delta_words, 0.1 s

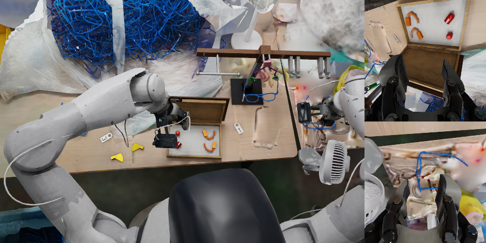R 504 1032 391, -7 99 10, 0 -10 99, 44. L -7 962 338, 39 91 -11, -91 40 12, 57. Camera 1144, 0 94 34, 100 0 0

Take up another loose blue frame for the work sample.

R right 25 down 17 near 1 tipnear 6 cw 1 tipright 3 open 1 L left 28 down 18 near 12 tipaway 1 cw 2 tipleft 3 open 1
